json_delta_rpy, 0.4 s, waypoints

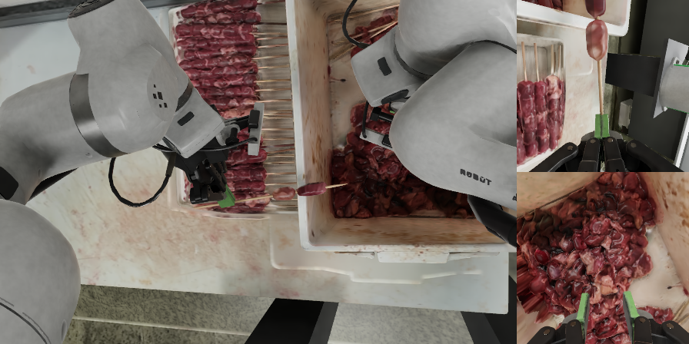R 504 -27 143, -29 8 -95, 36 93 -3, 42. L 373 254 212, -70 -13 -70, -69 -12 71, 3. Camera 462 9 859, -7 28 -96, -3 -96 -28

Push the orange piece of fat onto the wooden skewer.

{"right": {"position": {"x": 18.8, "y": -1.8, "z": -39.9}, "rotation": {"roll": 1.7, "pitch": 0.5, "yaw": 14.9}, "grip": 0.45}, "left": {"grip": 0.00}}
